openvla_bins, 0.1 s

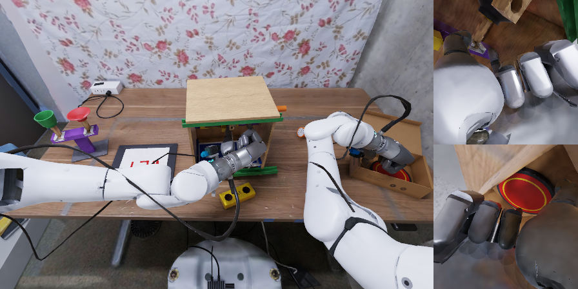R 559 77 694, 21 77 60, -93 -3 37, 68, tips -67 -125 230, -65 -208 231, -20 -142 134, -1 -145 130, 17 -145 120. L 74 -61 627, -2 -94 35, 100 1 8, 35, tips -77 146 216, -78 192 217, -35 150 115, -16 152 116, 7 157 113. Camera 609, -1 -68 -74

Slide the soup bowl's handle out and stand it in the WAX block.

128 128 128 128 128 128 191 128 128 128 128 128 128 128 128 128 128 128 128 128 128 128 132 124 127 128 134 127 90 128 128 128 128 128 128 128 128 128 128 128 128 128 128 128
